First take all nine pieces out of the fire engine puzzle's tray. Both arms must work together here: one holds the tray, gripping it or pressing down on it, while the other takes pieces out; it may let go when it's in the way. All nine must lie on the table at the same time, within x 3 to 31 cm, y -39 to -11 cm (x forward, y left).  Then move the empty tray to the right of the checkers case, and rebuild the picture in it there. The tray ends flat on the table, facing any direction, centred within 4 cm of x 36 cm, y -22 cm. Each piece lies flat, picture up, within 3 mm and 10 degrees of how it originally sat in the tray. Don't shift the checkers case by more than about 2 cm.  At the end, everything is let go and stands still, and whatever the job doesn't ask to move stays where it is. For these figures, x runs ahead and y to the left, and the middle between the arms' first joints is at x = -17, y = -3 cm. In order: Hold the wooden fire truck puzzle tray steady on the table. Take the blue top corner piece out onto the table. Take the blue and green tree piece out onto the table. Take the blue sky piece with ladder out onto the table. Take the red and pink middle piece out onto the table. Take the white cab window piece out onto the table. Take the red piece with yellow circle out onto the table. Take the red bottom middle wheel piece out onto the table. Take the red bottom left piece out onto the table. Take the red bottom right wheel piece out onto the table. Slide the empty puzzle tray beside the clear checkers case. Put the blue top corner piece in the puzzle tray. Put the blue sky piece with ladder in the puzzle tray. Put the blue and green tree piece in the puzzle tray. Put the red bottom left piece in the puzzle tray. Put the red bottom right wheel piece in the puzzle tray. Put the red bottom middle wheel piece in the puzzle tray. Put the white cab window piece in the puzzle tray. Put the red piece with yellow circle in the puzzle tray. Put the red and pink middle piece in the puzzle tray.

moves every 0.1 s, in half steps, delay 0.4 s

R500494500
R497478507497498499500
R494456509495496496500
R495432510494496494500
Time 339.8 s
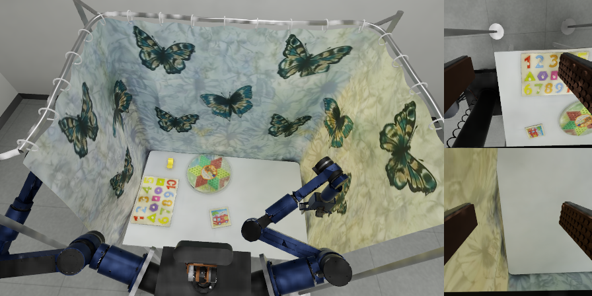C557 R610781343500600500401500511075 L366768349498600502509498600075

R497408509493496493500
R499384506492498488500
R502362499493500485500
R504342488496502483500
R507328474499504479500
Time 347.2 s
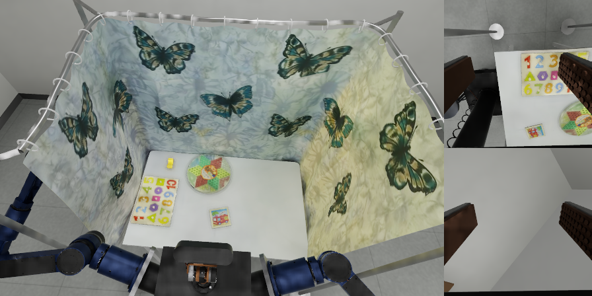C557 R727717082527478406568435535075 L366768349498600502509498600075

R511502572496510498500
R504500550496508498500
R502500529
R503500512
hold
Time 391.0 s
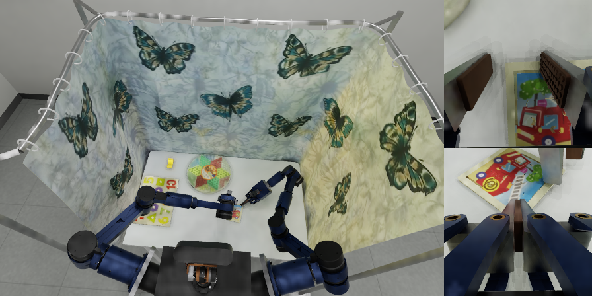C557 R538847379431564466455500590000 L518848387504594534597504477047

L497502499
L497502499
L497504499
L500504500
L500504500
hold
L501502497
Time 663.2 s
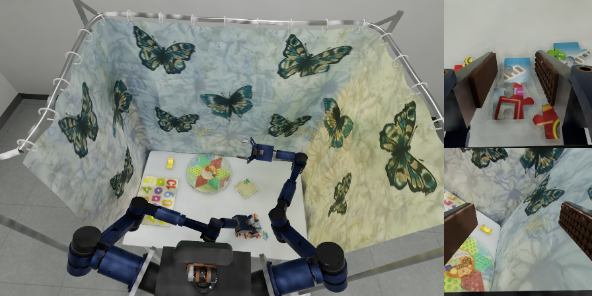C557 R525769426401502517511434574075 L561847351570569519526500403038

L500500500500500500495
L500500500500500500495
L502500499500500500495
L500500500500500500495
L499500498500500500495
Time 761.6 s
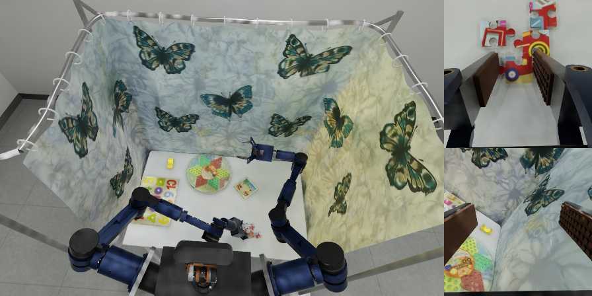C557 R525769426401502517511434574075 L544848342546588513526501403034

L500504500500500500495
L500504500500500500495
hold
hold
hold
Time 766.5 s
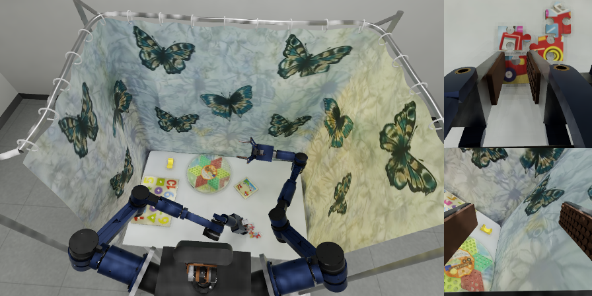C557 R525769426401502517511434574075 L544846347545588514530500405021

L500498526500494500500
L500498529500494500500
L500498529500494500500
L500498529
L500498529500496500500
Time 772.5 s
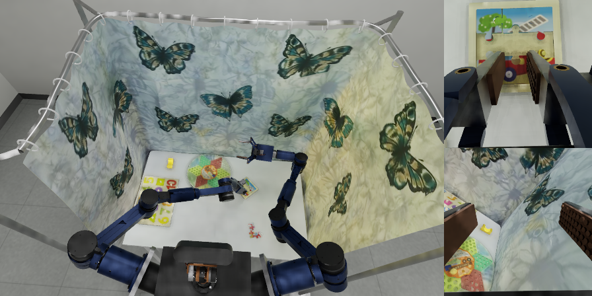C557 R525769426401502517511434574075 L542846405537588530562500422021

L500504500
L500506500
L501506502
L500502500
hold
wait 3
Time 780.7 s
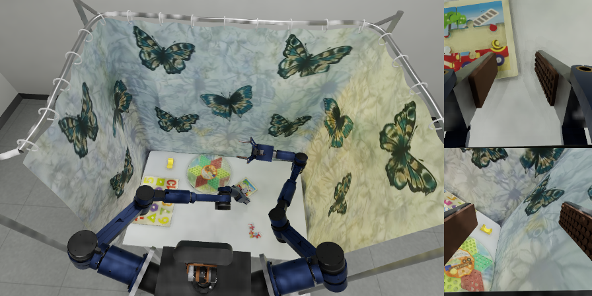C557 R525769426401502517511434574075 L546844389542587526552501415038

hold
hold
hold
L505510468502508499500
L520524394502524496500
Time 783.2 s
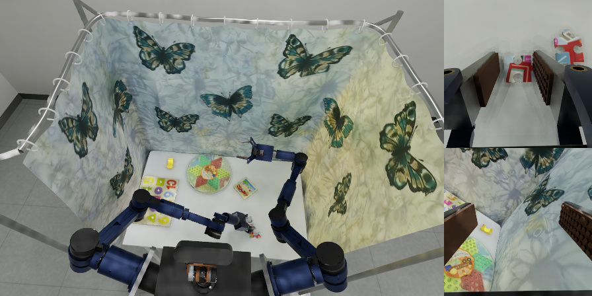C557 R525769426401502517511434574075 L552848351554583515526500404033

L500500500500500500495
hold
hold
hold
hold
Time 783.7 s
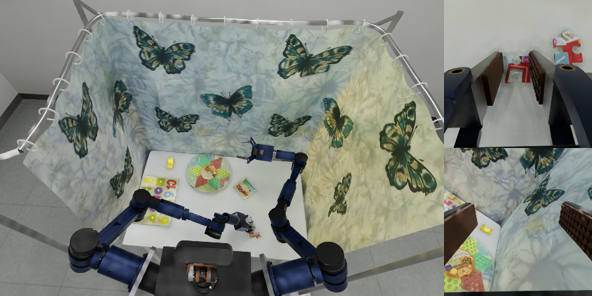C557 R525769426401502517511434574075 L552848351554583515526500403025

L500502500
L500504500
L500504500
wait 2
L500502500500500500495
L500500500500500500495
L500500500500500500495
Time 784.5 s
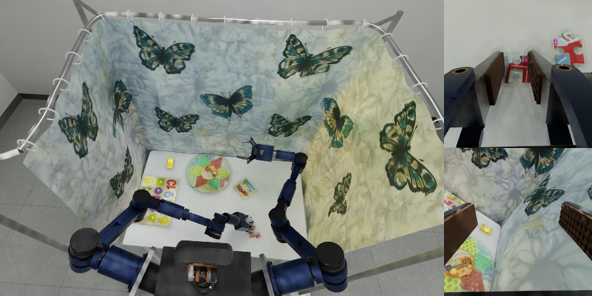C557 R525769426401502517511434574075 L553848351554583515526500403023

L500500500500500500495
L499500498500500500495
L500500500500500500508
hold
hold
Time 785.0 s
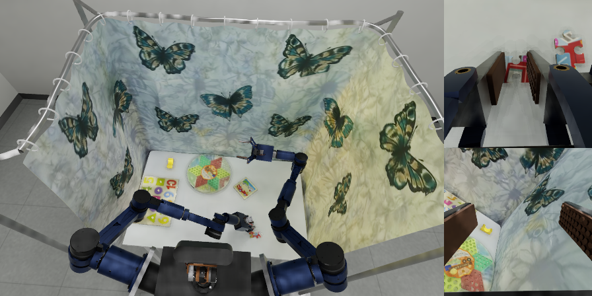C557 R525769426401502517511434574075 L552848351554583515526500403021

hold
L500500500500500500514
hold
hold
L500500500500500500495
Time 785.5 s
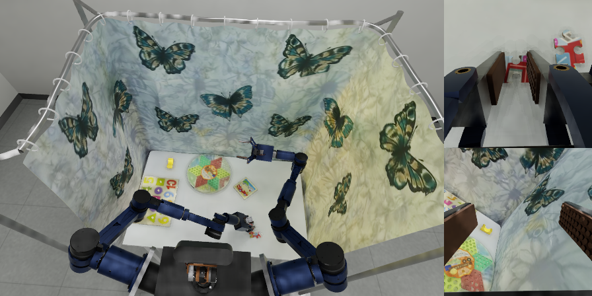C557 R525769426401502517511434574075 L552848351554583515526500403021

L498500501500500500495
L500500500500500500495
hold
hold
hold
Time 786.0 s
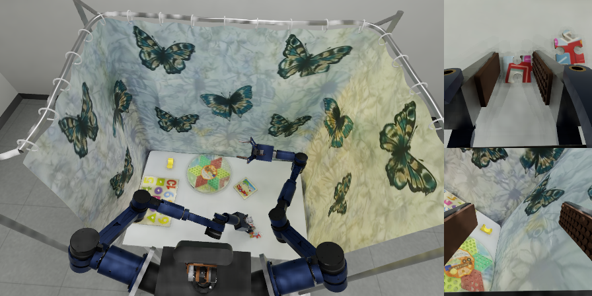C557 R525769426401502517511434574075 L552848351554583515526500403031

L500500500500500500495
L500502500500500500495
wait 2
L499500498500500500495
L500500500500500500495
L500500500500500500495
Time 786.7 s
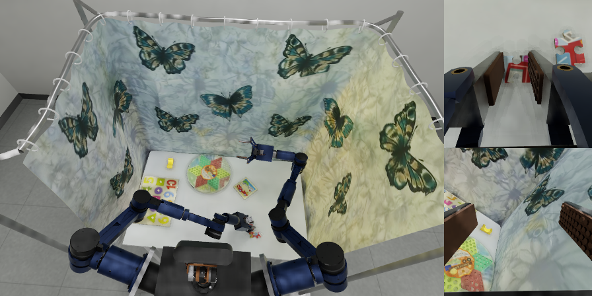C557 R525769426401502517511434574075 L552849351554583515526500403024

L500500500500500500495
L500500500500500500495
L499500498500500500495
L500500500500500500508
hold
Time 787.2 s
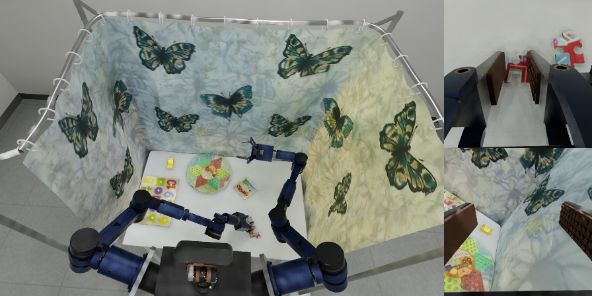C557 R525769426401502517511434574075 L553849351554583515526501403021

hold
hold
L500494500
L500486500
L498486511500498500500
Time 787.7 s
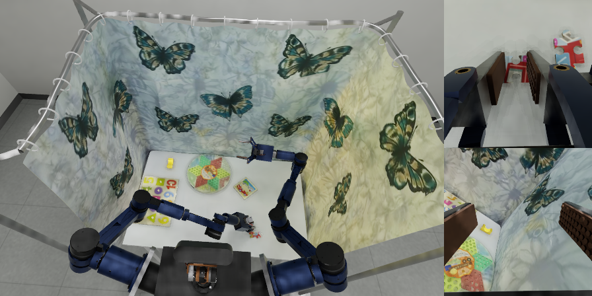C557 R525769426401502517511434574075 L553849351554583515526501403021

L496490524500496500500
L494492528500494500500
L495492529
L497492528500496500500
L497492528500494500500
L496492527500494500500
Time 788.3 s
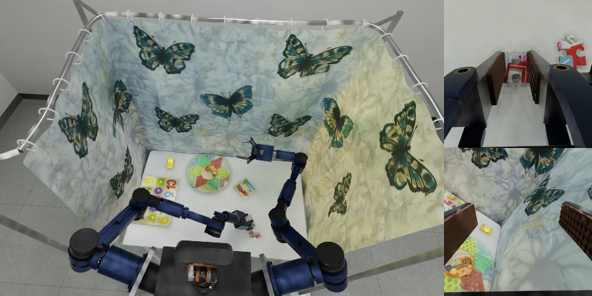C557 R525769426401502517511434574075 L552846354554583516528500404021

L496494519
L497498521500496500500
L496498527500494500500
L495498529
L497498528500496500500
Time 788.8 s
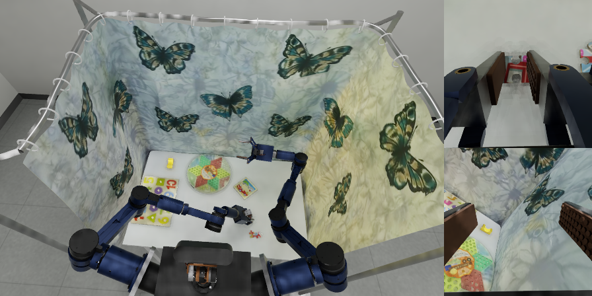C557 R525769426401502517511434574075 L551845361553583518532500405021

L495498529500494500500
L496500527500494500500
L496500527500494500500
L498498518
L498498518500498500500
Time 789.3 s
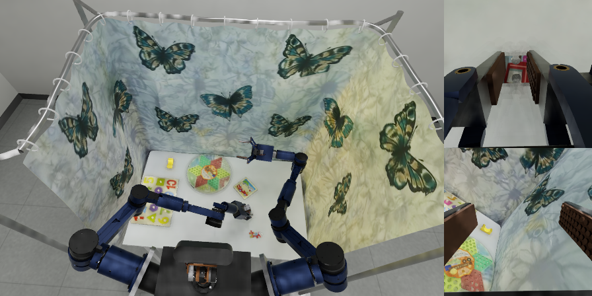C557 R525769426401502517511434574075 L550844368552583520536500407021

L496500524500496500500
L495500529500494500500
L495500529500494500500
L497498528
L496498527502496499500
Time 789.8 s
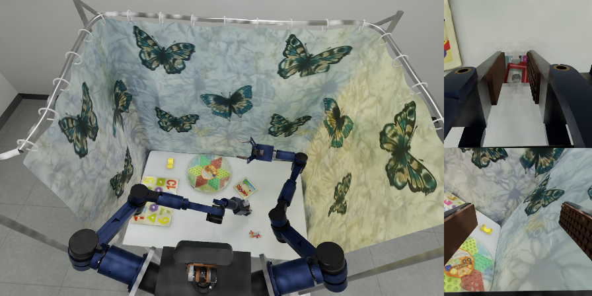C557 R525769426401502517511434574075 L549844374551583522540500408021

L495500529500494500500
L496500517
L498500518500496500500
L496500524502496499500
L495500529500494500500
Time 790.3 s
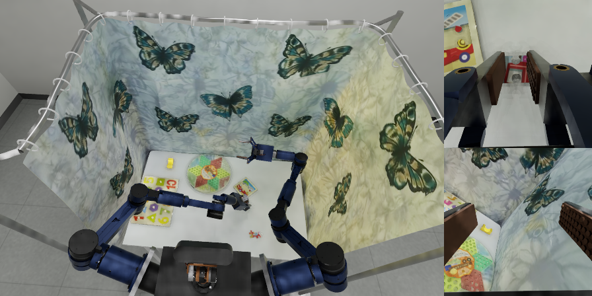C557 R525769426401502517511434574075 L547844381550583525544500410021

L494500528
L495500529500494500500
L497500528500494500500
L497500528500496500500
L498500518
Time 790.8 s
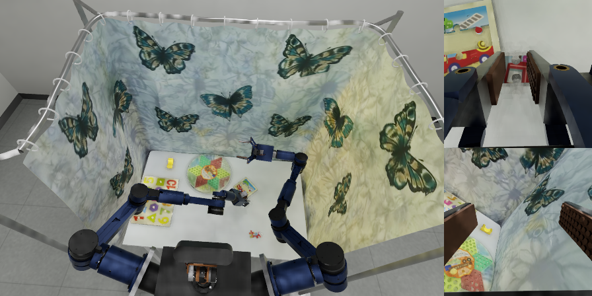C557 R525769426401502517511434574075 L546844388549583527548500412021

L496500517500496500500
L496500524500494500500
L496500527
L496500527500496500500
L497502528500494500500
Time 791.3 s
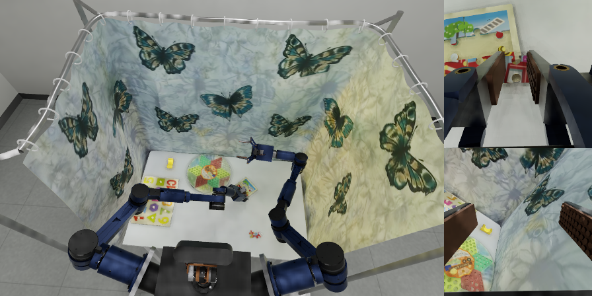C557 R525769426401502517511434574075 L545844394548583529551500414021

L497502528502494499500
L497500525
L496500517500498500500
L497502514500496500500
L498502518
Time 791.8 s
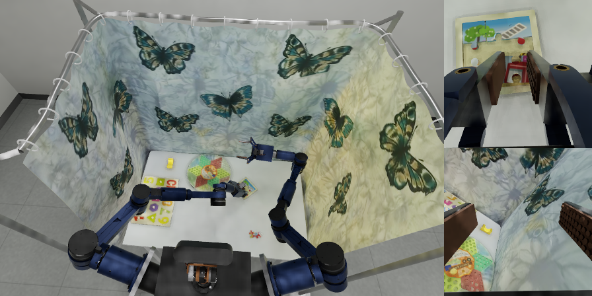C557 R525769426401502517511434574075 L544844401547583531556500417021

L498502518500496500500
L496502517
L498502516500498500500
L498500516500496500500
L500500512
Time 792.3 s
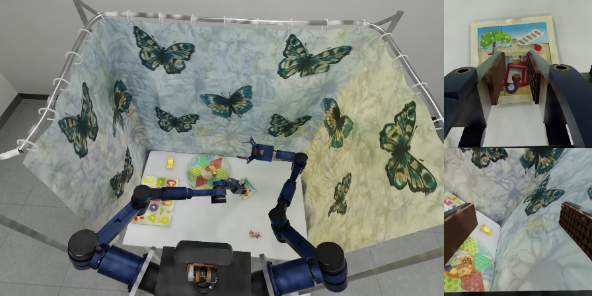C557 R525769426401502517511434574075 L543844407546583533558500419021

L499500510
L498502508500498500500
L498500508
L500500507
L500502507
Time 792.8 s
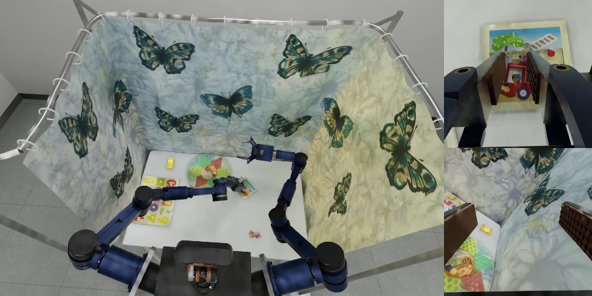C557 R525769426401502517511434574075 L542845410545583534560500420021

L500502507500498500500
L499500506
L499500503
L500500504
L499500506
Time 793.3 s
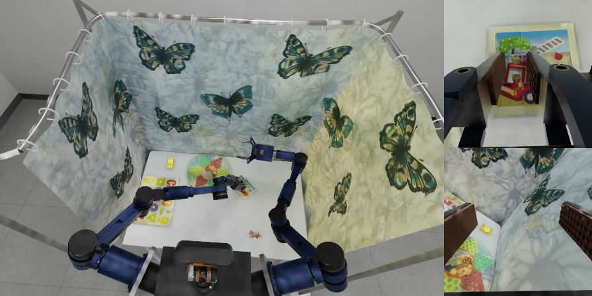C557 R525769426401502517511434574075 L542845413544583535561500421021

L500500504500498500500
L499500506
L499500503
L499500503
L501502502
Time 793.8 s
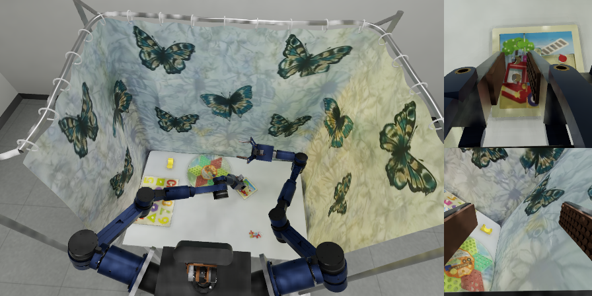C557 R525769426401502517511434574075 L542845414544583535562500421021

L500504500
L502506499
L500506500
hold
hold
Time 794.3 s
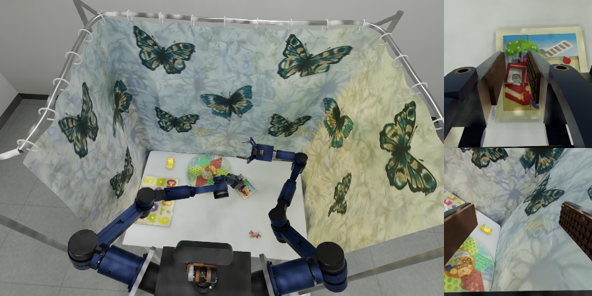C557 R525769426401502517511434574075 L542845415544583535562500422021

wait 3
L500502500
L502504499
L502506499
L501506497
L499504498
hold
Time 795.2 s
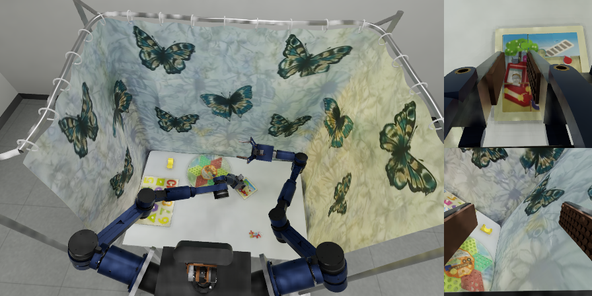C557 R525769426401502517511434574075 L542846415544582536562501422021

hold
hold
hold
hold
L500502500500502500518
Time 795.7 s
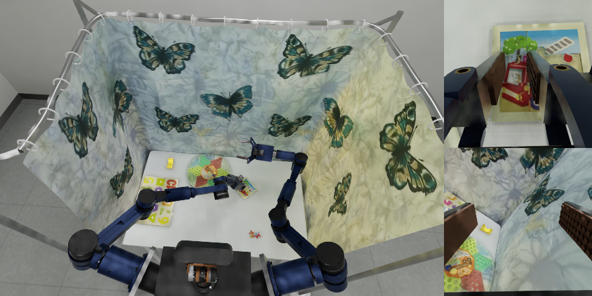C557 R525769426401502517511434574075 L542847414544583535562500422021

L500502500500502500518
L500500500500500500513
hold
hold
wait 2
L500498500
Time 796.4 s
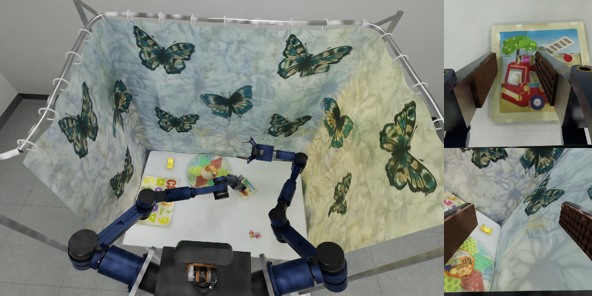C557 R525769426401502517511434574075 L542847414544582535562501421038

L500494500
L495496510502500503500
L485500521505498504500
L485502524505498504500
L491502515
L496504505
L500508500
L496508505
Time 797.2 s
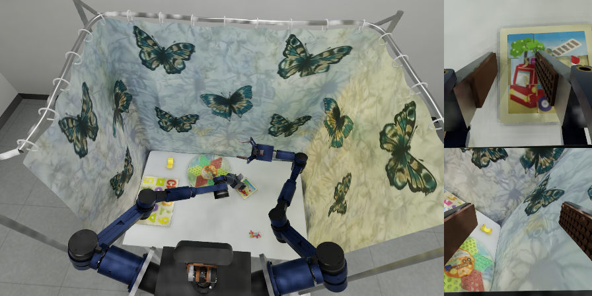C557 R525769426401502517511434574075 L540847417543582537562503422038

L492504510
L490500511
L490500511
L494496509
L498492501
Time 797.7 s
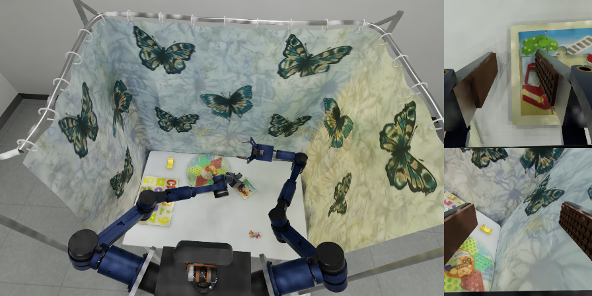C557 R525769426401502517511434574075 L539848419542583538562504422038

L502492492
L502494484
L502496482499500498500
L502496484
L501496487
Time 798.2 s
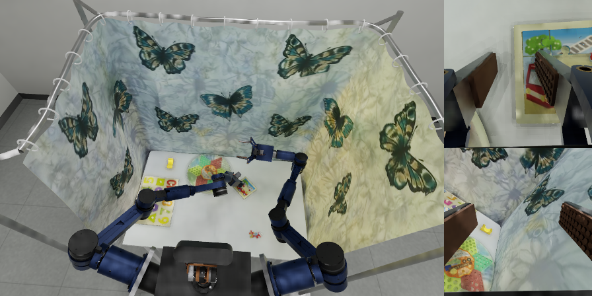C557 R525769426401502517511434574075 L538848420542583537562504422038

L501496487
L502496489499500498500
L501498490
L502498492
L502498492
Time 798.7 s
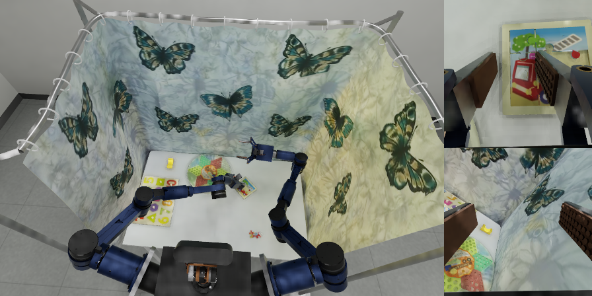C557 R525769426401502517511434574075 L539846416543582537562503422038

L502498492497500499500
L500498493
L501498494
L501498494
L500498496
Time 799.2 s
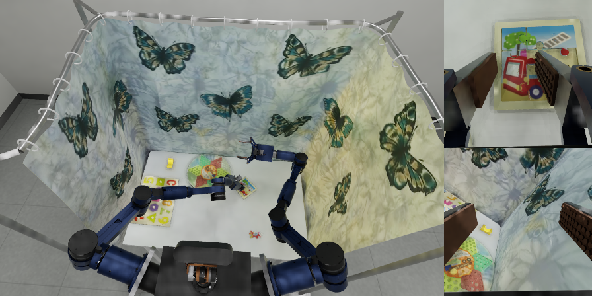C557 R525769426401502517511434574075 L539845413543583536562502422038

L501498497
L501498497
L501500494
L501500494
L500498496
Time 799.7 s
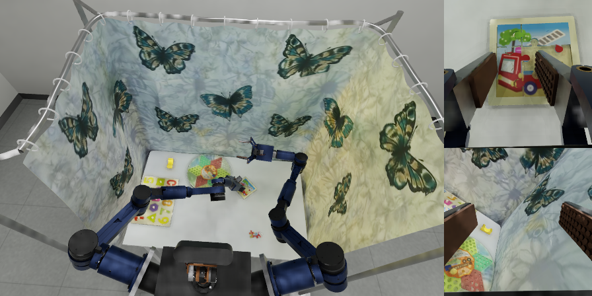C557 R525769426401502517511434574075 L539845412543583536562501422038

L500498496
L501500497
L502500496
L501498494499500498500
L500498496
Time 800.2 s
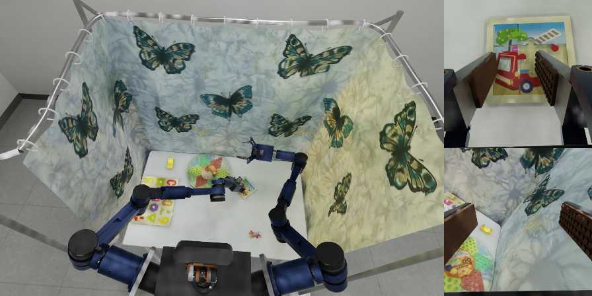C557 R525769426401502517511434574075 L539845410543583536562501422038

hold
hold
hold
hold
L505502485500502500500
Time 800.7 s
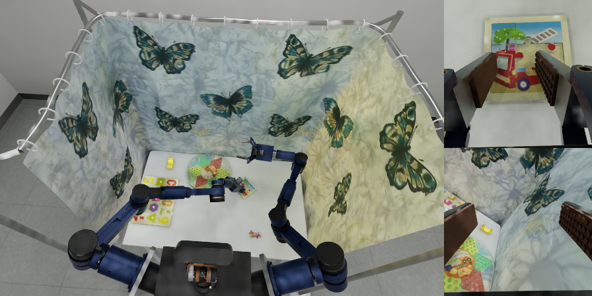C557 R525769426401502517511434574075 L539844409544583535563500422038

L512504445500510500500
L520504399500518500500
L522500372500522500500
L520492365500522500500
L515486383501520497500
L509488422501512497500
L502496470
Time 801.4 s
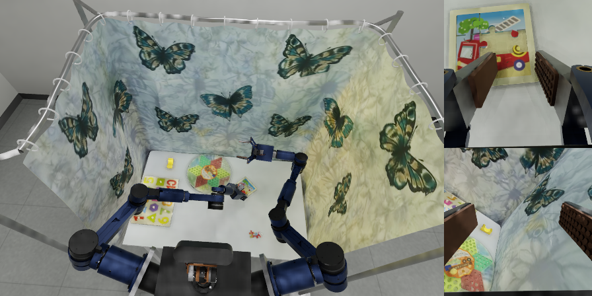C557 R525769426401502517511434574075 L543845394547583531555500417038

L500500496
hold
hold
hold
hold
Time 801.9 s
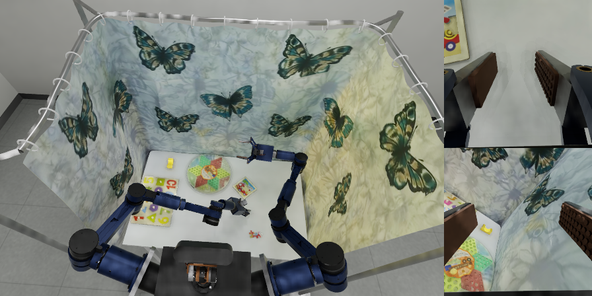C557 R525769426401502517511434574075 L546843374551582526546500411038

L508512454500508500500
L524528356502526499500
L535528285501536497500
L529512317498528497500
L514502415499512498500
L502500484
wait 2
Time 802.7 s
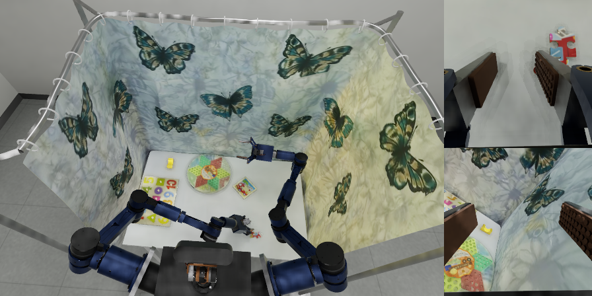C557 R525769426401502517511434574075 L550847345556581517529501404038

hold
L502502499
L503504501500504500500
L503504501
L503502501500504500500
L503502501
L504502502500502500500
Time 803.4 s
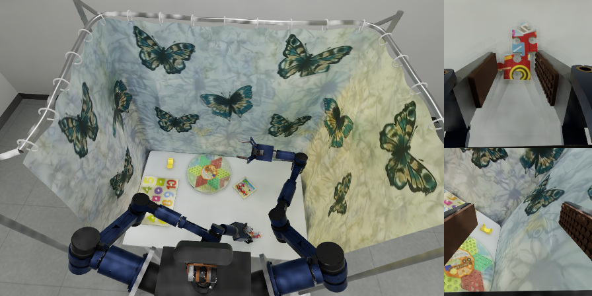C557 R525769426401502517511434574075 L551847339557581516526501403038

L503504501
L500504500
L499502498500502500495
L502502499500502500495
L500500500500500500495
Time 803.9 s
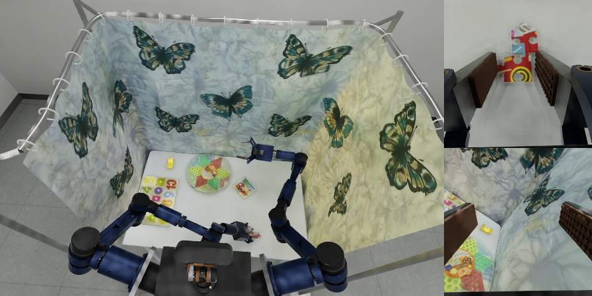C557 R525769426401502517511434574075 L552848339557581514523501403038

L500500500500500500495
L500500500500500500495
L500500500500500500495
L500500500500500500495
L500500500500500500495
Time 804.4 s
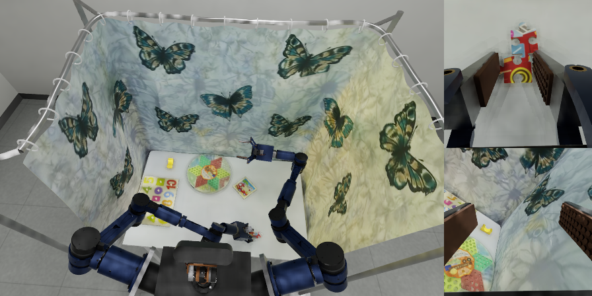C557 R525769426401502517511434574075 L552848339557581514522501402032

hold
hold
hold
hold
L500502500
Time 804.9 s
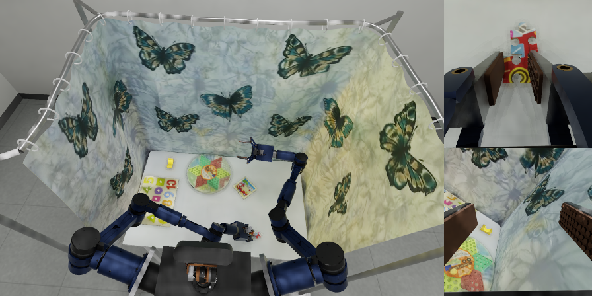C557 R525769426401502517511434574075 L552848339557581514522501402023

L500504500
L500504500
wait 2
L499502498500500500495
L500502500500500500495
L500500500500500500495
L500500500500500500508
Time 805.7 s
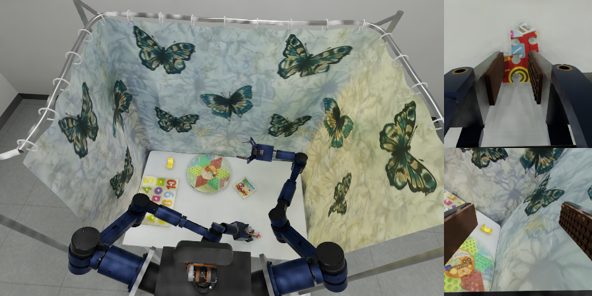C557 R525769426401502517511434574075 L552849339558581514522501402023

hold
hold
hold
hold
hold
